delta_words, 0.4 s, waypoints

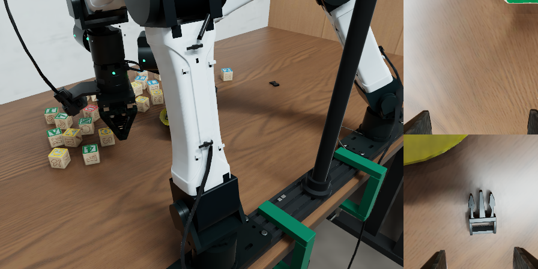R -18 405 617, 1 100 -2, 99 -1 -14, 38. L -161 364 556, 2 100 -3, -31 3 95, 54. Camera 456, 0 56 83, 100 0 0

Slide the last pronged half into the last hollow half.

R right 2 down 5 near 1 ccw 1 tipright 1 close 1 L left 2 up 8 away 1 tipaway 1 tipleft 1 close 1
